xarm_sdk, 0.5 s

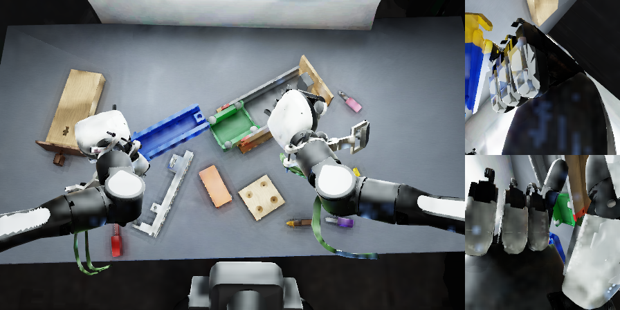R 439 -139 126, 11 -15 -98, -85 -53 -1, 24, tips 39 97 68, 40 48 75, 25 72 4, 39 72 -9, 55 69 -26. L 396 240 95, 26 -43 -87, 86 51 0, 57, tips 27 -111 72, 31 -31 74, 17 -69 6, 32 -69 -7, 46 -70 -20. Camera 155 8 867, 29 2 -96, 0 -100 -2
right.set_servo_cartesian([438.9, -139.0, 125.8, -179.1, -10.7, -58.1])
right.set_gripper_position(207)
right.move_thumb(38.7, 96.6, 68.4)
right.move_index(40.3, 48.2, 74.8)
right.move_middle(25.0, 72.3, 4.1)
right.move_ring(39.5, 72.3, -8.6)
right.move_little(54.5, 68.8, -25.6)
left.set_servo_cartesian([396.3, 240.1, 95.5, 179.9, 30.0, 120.6])
left.set_gripper_position(500)
left.move_thumb(26.8, -110.8, 72.1)
left.move_index(30.8, -30.6, 74.0)
left.move_middle(17.5, -68.8, 5.9)
left.move_ring(31.6, -69.0, -7.4)
left.move_little(45.9, -69.7, -20.4)

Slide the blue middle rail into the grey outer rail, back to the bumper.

right.set_servo_cartesian([441.3, -195.8, 127.9, -178.8, -11.7, -58.9])
right.set_gripper_position(267)
right.move_thumb(38.7, 96.4, 68.3)
right.move_index(40.3, 48.9, 74.6)
left.set_servo_cartesian([358.4, 233.8, 76.2, 179.7, 30.0, 121.2])
left.set_gripper_position(109)
